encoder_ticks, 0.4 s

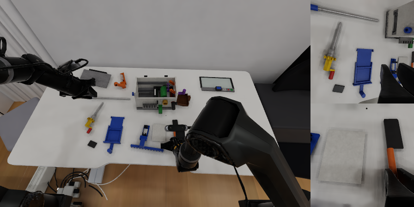R joints 57 139 -42 50 -43 2, 266 -86 12, 61 5 -79, 7 -100 0, 10. L joints 7 101 -57 -39 40 25, 365 256 206, 27 -36 -89, 7 -92 39, 18. Camera 22 -2 684, 54 2 -84, 3 -100 0
2698,3632,1574,2612,1564,2066,10,2126,3192,1403,1602,2499,2334,18

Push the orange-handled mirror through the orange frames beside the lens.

2672,3500,1643,2571,1601,2082,0,2126,3192,1403,1602,2499,2334,17
